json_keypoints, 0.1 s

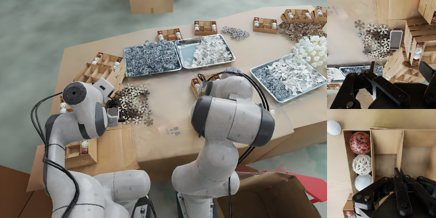R 437 -360 132, 0 0 -100, -19 98 0, 2. L 347 230 387, 45 1 -89, -2 100 0, 88. Camera -158 -11 1125, 54 -2 -84, -7 -100 -2
{"right": {"points": [436.7, -360.3, 251.7, 438.8, -371.3, 131.7, 434.5, -349.6, 131.6]}, "left": {"points": [292.5, 228.8, 493.6, 345.9, 284.2, 386.9, 348.1, 176.6, 386.4]}}

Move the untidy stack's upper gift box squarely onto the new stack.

{"right": {"points": [438.6, -359.1, 251.5, 440.5, -369.0, 131.5, 436.5, -349.4, 131.5]}}
